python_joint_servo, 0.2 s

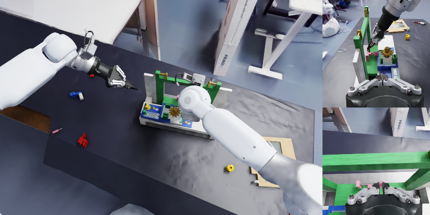R joints 22 66 -64 83 136 -25 59, 646 -32 109, 50 5 -86, 8 -100 -1, 7. L joints -22 -32 59 -71 -52 8 67, 569 183 209, 10 -78 -62, -99 -13 0, 0. Camera 198 -45 898, 42 14 -90, 31 -95 0
right.servo_j([0.382, 1.145, -1.115, 1.448, 2.368, -0.437, 1.028])
right.gripper.move(0.007)
left.servo_j([-0.385, -0.561, 1.032, -1.248, -0.902, 0.134, 1.166])
left.gripper.move(0.000)

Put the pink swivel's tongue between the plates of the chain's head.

right.servo_j([0.398, 1.145, -1.142, 1.452, 2.383, -0.424, 1.019])
right.gripper.move(0.000)
